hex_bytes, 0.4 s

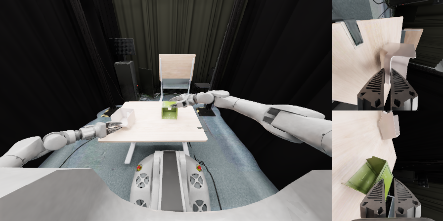R 44 400 731, -66 46 60, -34 -89 31, 34. L -353 500 554, 56 37 74, 5 -91 42, 21. Base. Camera 554, 0 55 84, 100 0 0

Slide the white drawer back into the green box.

800800800800800800B3D70383B8537FE81680DFFF800800800
